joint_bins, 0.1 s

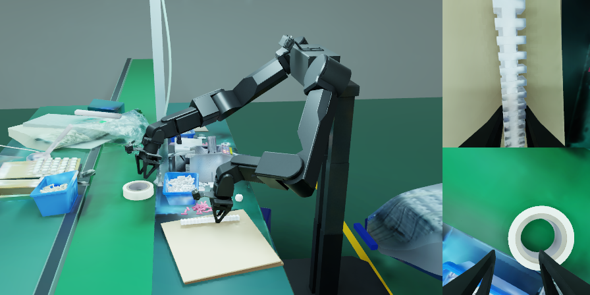R joints -56 3 54 -35 -45 2 57, 636 -58 104, 32 18 -93, 45 -89 -2, 52. L joints 29 -40 -65 98 68 54 -55, 370 217 39, 16 -7 -98, 7 -99 8, 24. Camera 527 1781 877, -10 -93 -34, -99 11 0

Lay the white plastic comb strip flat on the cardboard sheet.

127 127 129 132 128 129 127 135 128 128 128 127 128 127 129 26
